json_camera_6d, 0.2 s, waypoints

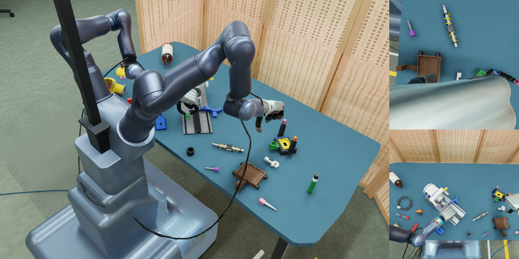R 260 -17 1173, -16 64 75, 55 -57 61, 55, tips -13 84 129, -27 129 150, -30 77 98, -43 78 81, -58 81 72. L -30 -69 1412, 3 85 52, 100 -5 2, 17, tips -4 93 113, 16 109 145, 17 78 90, 32 83 76, 51 85 69. Camera 994, 1 -72 -69
{"right": {"position": [0.260, -0.017, 1.173], "rotation": [-0.818, -0.512, 0.263, 0.553, -0.572, 0.606], "gripper": 0.055, "thumb": [-0.013, 0.084, 0.129], "index": [-0.027, 0.129, 0.150], "middle": [-0.030, 0.077, 0.098], "ring": [-0.043, 0.078, 0.081], "little": [-0.058, 0.081, 0.072]}, "left": {"position": [-0.030, -0.069, 1.412], "rotation": [-0.043, -0.519, 0.854, 0.999, -0.047, 0.022], "gripper": 0.017, "thumb": [-0.004, 0.093, 0.113], "index": [0.016, 0.109, 0.145], "middle": [0.017, 0.078, 0.090], "ring": [0.032, 0.083, 0.076], "little": [0.051, 0.085, 0.069]}}

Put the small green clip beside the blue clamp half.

{"right": {"position": [0.260, -0.017, 1.173], "rotation": [-0.817, -0.513, 0.263, 0.554, -0.570, 0.607], "gripper": 0.060, "thumb": [-0.013, 0.084, 0.129], "index": [-0.027, 0.128, 0.150], "middle": [-0.030, 0.077, 0.098], "ring": [-0.043, 0.078, 0.081], "little": [-0.058, 0.081, 0.072]}, "left": {"position": [-0.014, -0.082, 1.419], "rotation": [-0.050, -0.647, 0.761, 0.998, -0.056, 0.017], "gripper": 0.000, "thumb": [-0.004, 0.093, 0.113], "index": [0.016, 0.108, 0.145], "middle": [0.017, 0.078, 0.090], "ring": [0.032, 0.083, 0.076], "little": [0.051, 0.085, 0.069]}}
